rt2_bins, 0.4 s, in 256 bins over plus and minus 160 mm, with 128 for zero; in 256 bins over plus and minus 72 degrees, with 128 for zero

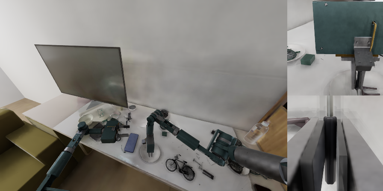R 488 -40 39, 0 0 -100, 100 -1 0, 6. L 532 114 174, 0 -100 0, -100 0 0, 63. Base. Camera 96 2 746, 84 -1 -54, -2 -100 -1

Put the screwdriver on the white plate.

0 127 127 116 128 128 128 203 128 128 128 128 128 128 57 128 128 128
